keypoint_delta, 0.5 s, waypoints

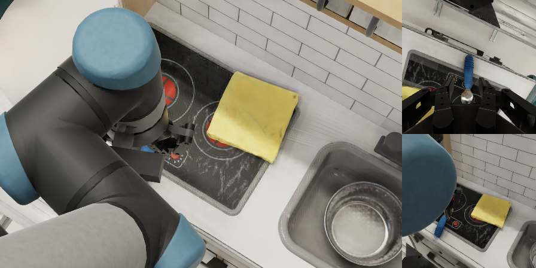R -75 824 273, 0 100 0, -99 0 17, 42. Camera 962, 0 94 33, 100 0 0

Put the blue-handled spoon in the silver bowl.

R496560499503500498495500502
